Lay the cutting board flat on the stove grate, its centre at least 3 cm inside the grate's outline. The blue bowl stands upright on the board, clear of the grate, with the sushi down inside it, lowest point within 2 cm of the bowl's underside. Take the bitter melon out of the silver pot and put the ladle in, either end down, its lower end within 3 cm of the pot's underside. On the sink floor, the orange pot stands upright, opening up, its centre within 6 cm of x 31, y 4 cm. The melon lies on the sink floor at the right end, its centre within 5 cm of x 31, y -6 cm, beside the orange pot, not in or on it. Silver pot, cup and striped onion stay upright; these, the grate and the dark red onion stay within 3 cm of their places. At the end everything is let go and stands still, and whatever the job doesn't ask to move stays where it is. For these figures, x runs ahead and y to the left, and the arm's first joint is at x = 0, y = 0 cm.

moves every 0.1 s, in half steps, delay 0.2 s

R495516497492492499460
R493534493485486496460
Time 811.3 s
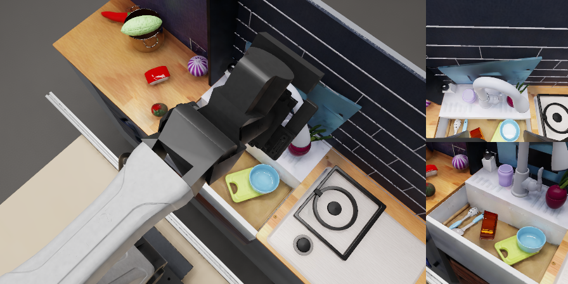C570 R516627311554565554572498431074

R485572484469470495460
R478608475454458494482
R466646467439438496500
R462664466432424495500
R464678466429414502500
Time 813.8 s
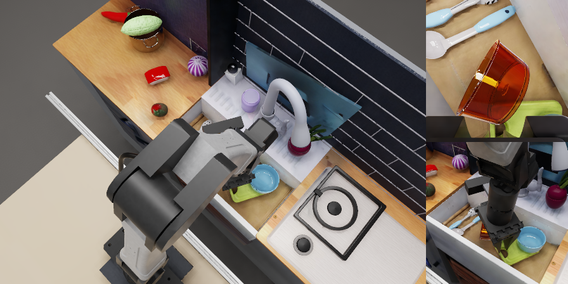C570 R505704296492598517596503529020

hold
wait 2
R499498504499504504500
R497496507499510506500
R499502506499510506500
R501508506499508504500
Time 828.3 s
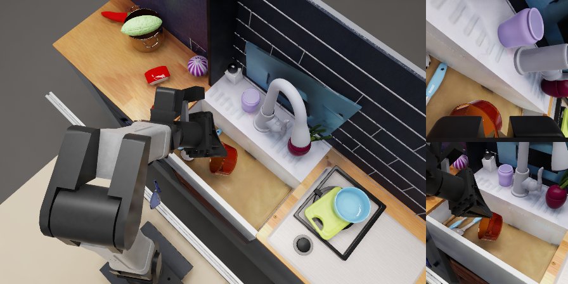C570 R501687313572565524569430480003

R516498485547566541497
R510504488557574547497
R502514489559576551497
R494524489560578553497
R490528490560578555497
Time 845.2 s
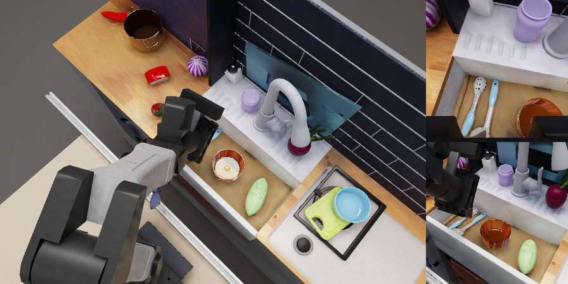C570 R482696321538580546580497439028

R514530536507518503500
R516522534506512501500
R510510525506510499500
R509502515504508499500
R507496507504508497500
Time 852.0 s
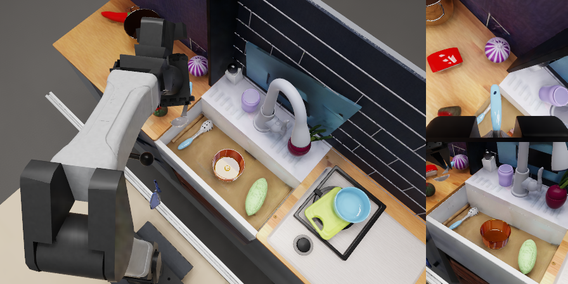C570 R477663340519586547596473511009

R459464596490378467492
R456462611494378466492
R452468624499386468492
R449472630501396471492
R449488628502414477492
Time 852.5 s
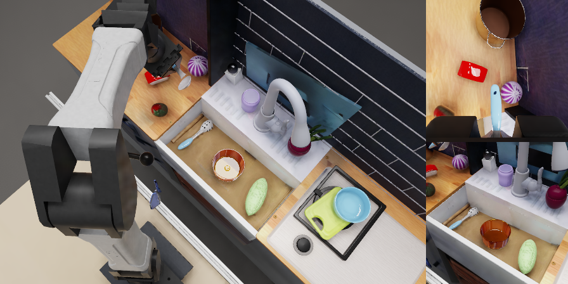C570 R471654362501587550554458573009

R448500624503430481492
R452516610504448485492
R454528599504458487492
R464530573503470491492
R471526556503478493492
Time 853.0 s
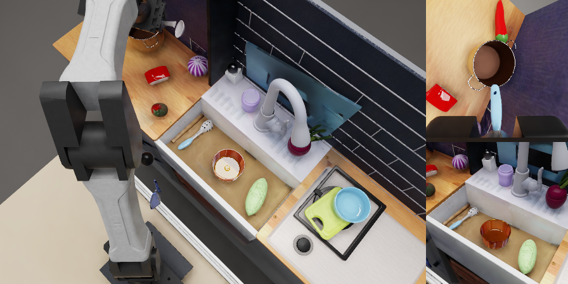C570 R464652385493585552522451584009

R481516530501486496492
R485510519500490498492
R488506512500492500492
R488508510500492500492
R489512508500494500492
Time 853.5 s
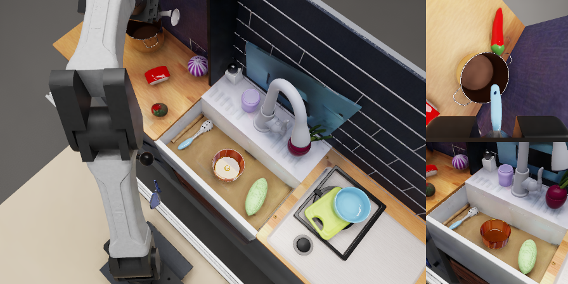C570 R462654391491585552515449585009

R489514506500494500492
R489514506
R491512506
R495508505
R499504504
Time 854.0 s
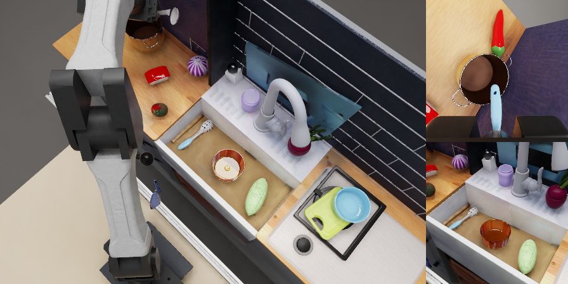C570 R461655391490585551513450586009

R501502504
hold
hold
hold
hold
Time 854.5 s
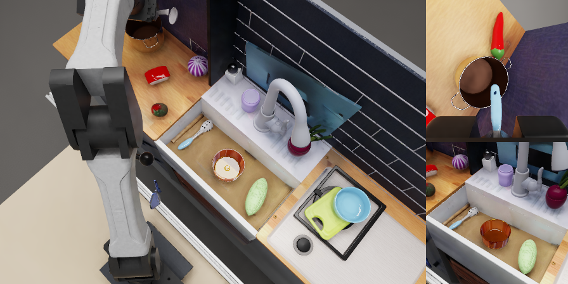C570 R461655392490585552513449585009

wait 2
R490512504497500494492
R481522507494500489492
R468538514491500481492
R462542517490502477492
R471546509492504479492
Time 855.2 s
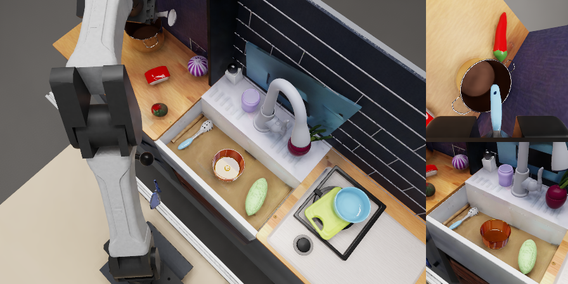C570 R456661394492587549509451587009

R486548500493506485492
R506538497496508490492
R512532500501508494492
R516518501503508495492
R515506504504508497492
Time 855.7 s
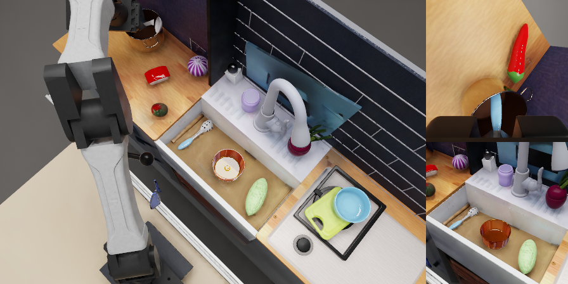C570 R451671394497589545503455589009

R511490506506508497514
R512486508506508499512
R511486506504508497512
R511488504504506499500
R509488505504506499500
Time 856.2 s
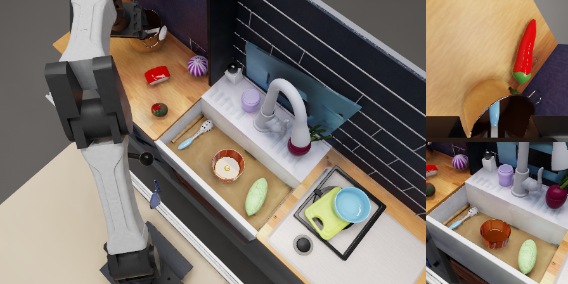C570 R451673394499589545504455589019

R507490505
R505490503
R505490503
R503492504
R503492504
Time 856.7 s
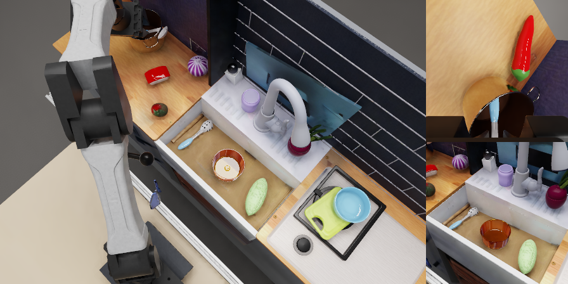C570 R452672394500589546506454589020

R502494502
R500496502
hold
hold
hold
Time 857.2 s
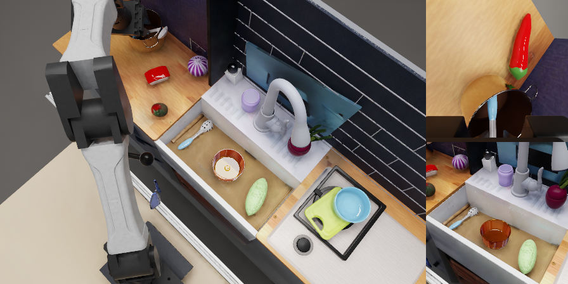C570 R452671395500589547506454588020

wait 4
R499482492
R497466484
R498450474498498500500
R500434464
R508432438488486500500
R515440418476474500500
R532470389458452501500
R545498369444436503500
R547540368438430504534
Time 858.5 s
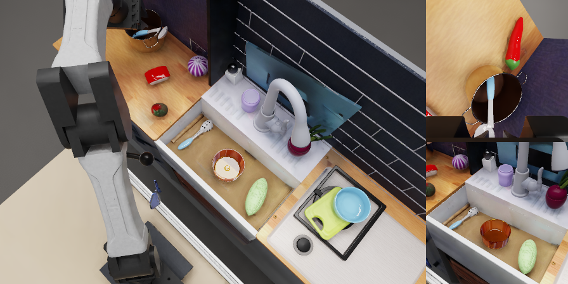C570 R454658388497590544499456590020

R536566378439428508534
R507576408451440510522
R484578432461452511500
R472578454473468509500
R466580465479478506500
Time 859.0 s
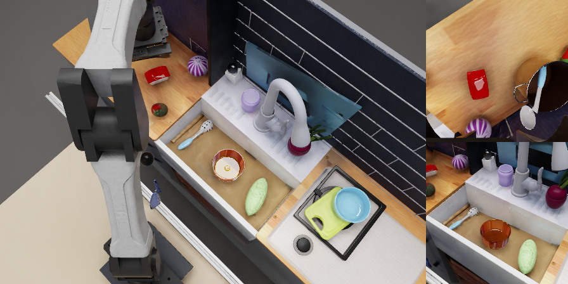C570 R466664373485598515471481594055

R471568472483486505500
R475548484489490504500
R478532492492492503500
R482528491492492503500
R484528489492494503500
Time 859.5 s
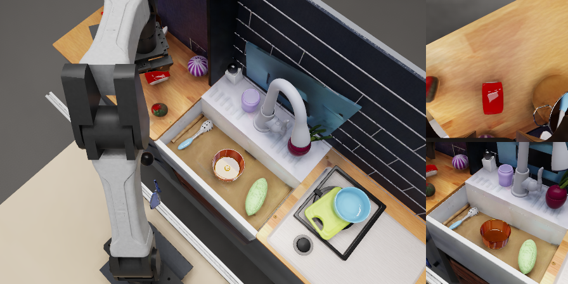C570 R464670370483598509465486593055

R484528489490494504500
R486526488492494503500
R490520488492496501500
R494510491
hold
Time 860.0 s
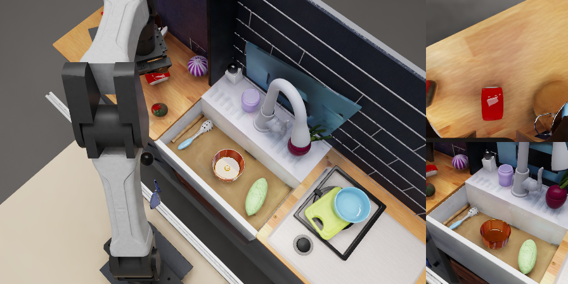C570 R461674369482598505463488592055

R502498498
R502496498
R502496498
hold
hold
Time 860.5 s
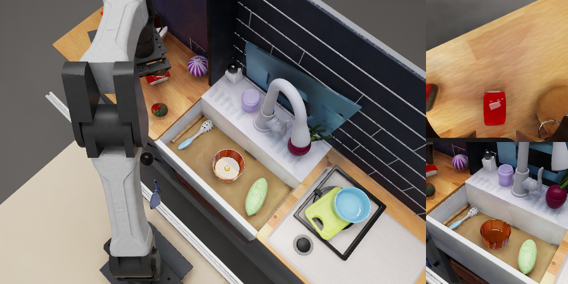C570 R461674368481598504462489592055

R500496502
R501496504
R501496504
R501496504
hold
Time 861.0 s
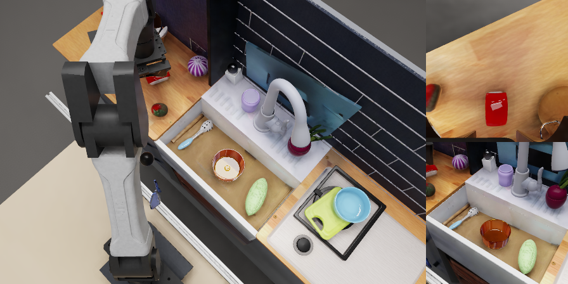C570 R461674368481598504462489592055

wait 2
R496518499
R489538496
R483558495498498500500
R479566493496498501500
R482554503
R487544504
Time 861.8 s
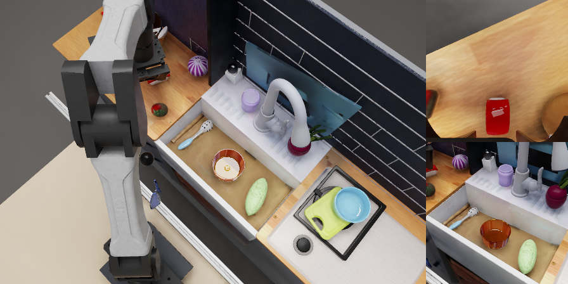C570 R459681367481598501461491592055

R494528503
R498518500
R498512498
R499512496
R499512494
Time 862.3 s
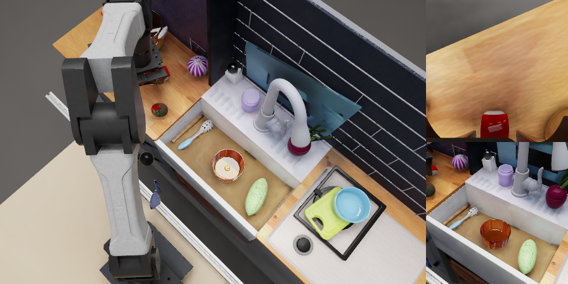C570 R458684368481598503460490591055

R499512494
R499508494
R500504498
hold
hold
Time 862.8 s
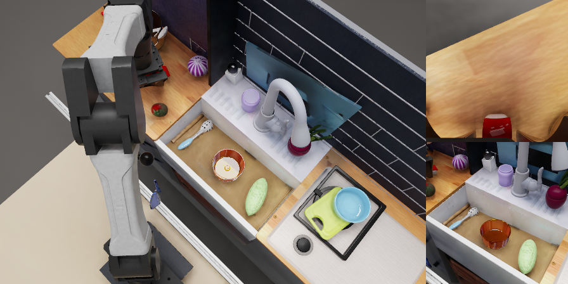C570 R458686367481598502461491592055

R498498500500500500461
R498498500498500500461
R498498500498500500475
R498498500498500500484
R498498500498500500484
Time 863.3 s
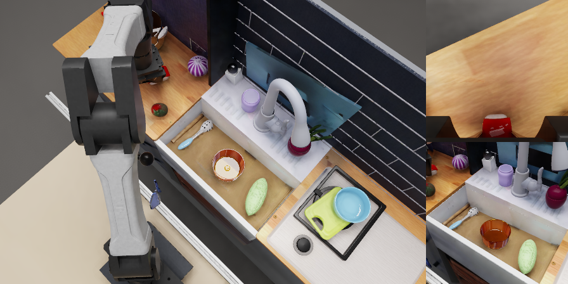C570 R458686368481598502462491592033

R498498500500500500484
hold
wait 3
R502478498
R504458497
R508436488502504502490
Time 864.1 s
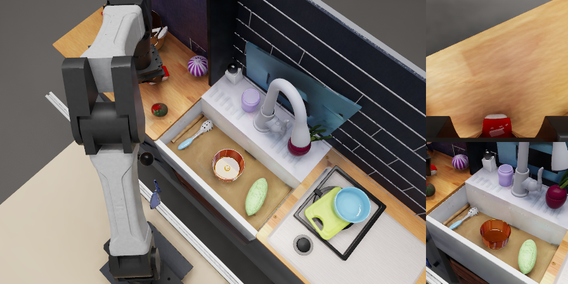C570 R457686367481598502462491592033

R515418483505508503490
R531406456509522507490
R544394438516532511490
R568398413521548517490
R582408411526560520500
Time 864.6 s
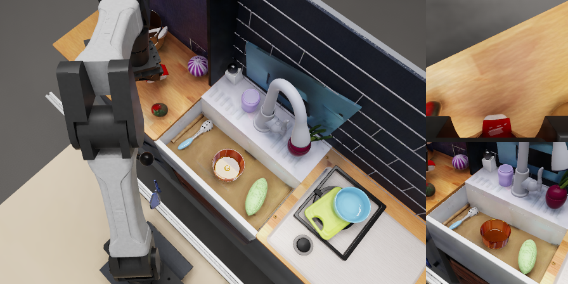C570 R459675361479598503467491594015

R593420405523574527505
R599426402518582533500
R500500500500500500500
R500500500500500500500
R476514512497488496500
